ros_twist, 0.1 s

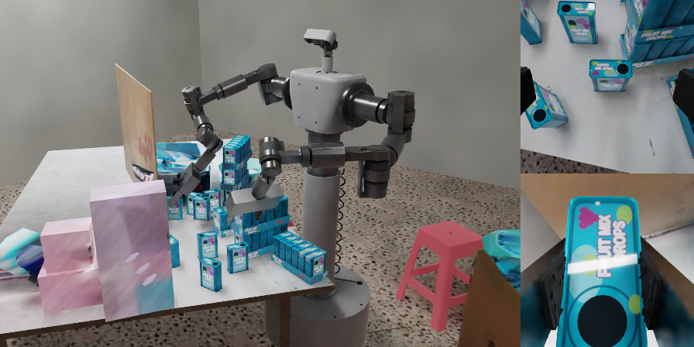R 615 -255 124, 57 -30 -77, -45 -89 1, 31. L 580 266 241, -10 -64 -76, -99 16 -1, 94. Camera 1334 1479 922, -53 -78 -34, -83 56 0

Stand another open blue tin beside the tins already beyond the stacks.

right_twist: {linear: {x: 0.001, y: 0.018, z: 0.001}, angular: {x: 0.00, y: -0.03, z: -0.02}}
right_gripper: {position: 0.019}
left_twist: {linear: {x: 0.000, y: 0.000, z: 0.000}, angular: {x: 0.00, y: 0.00, z: 0.00}}
left_gripper: {position: 0.094}
